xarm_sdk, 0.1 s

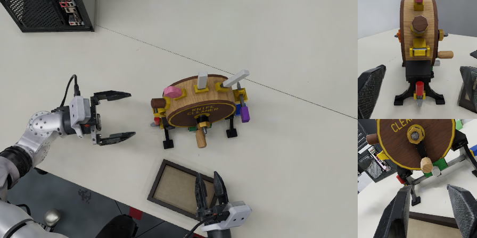R 260 -43 85, 85 53 1, 46 -72 -52, 37. L 313 162 136, 51 -86 0, -86 -51 -2, 81. Camera 105 -38 942, 28 11 -95, 37 -93 0
right.set_servo_cartesian([259.5, -43.1, 85.4, -88.9, -58.9, -59.1])
right.set_gripper_position(379)
left.set_servo_cartesian([313.1, 161.9, 136.0, -102.9, -89.1, -136.4])
left.set_gripper_position(835)

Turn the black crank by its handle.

right.set_servo_cartesian([259.4, -43.9, 82.8, -90.7, -59.3, -57.8])
right.set_gripper_position(391)
left.set_servo_cartesian([313.2, 163.8, 132.2, -157.5, -89.1, -81.3])
left.set_gripper_position(845)
